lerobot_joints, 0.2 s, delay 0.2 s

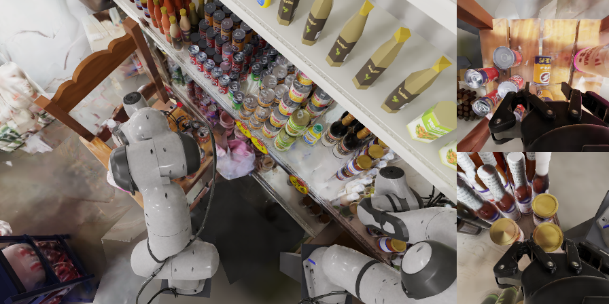R joints -21 -11 -11 -169 -48 132 -25, 160 -489 203, -46 -33 -82, -56 83 -2, 59. L joints 2 34 22 -122 -17 143 67, 473 510 112, -16 -2 -99, 53 84 -10, 76. Camera 72 133 1335, 30 2 -95, 8 -100 0
{"right_j1.pos": -20.6, "right_j2.pos": -10.8, "right_j3.pos": -11.3, "right_j4.pos": -168.8, "right_j5.pos": -47.7, "right_j6.pos": 131.8, "right_j7.pos": -25.1, "right_grip.pos": 66, "left_j1.pos": 2.4, "left_j2.pos": 33.8, "left_j3.pos": 21.5, "left_j4.pos": -121.6, "left_j5.pos": -16.8, "left_j6.pos": 143.2, "left_j7.pos": 67.1, "left_grip.pos": 86}

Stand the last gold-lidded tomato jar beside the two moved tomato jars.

{"right_j1.pos": -20.5, "right_j2.pos": -11.2, "right_j3.pos": -11.2, "right_j4.pos": -169.2, "right_j5.pos": -47.7, "right_j6.pos": 131.9, "right_j7.pos": -24.9, "right_grip.pos": 21, "left_j1.pos": 2.5, "left_j2.pos": 33.8, "left_j3.pos": 21.4, "left_j4.pos": -121.7, "left_j5.pos": -16.9, "left_j6.pos": 143.4, "left_j7.pos": 67.2, "left_grip.pos": 85}
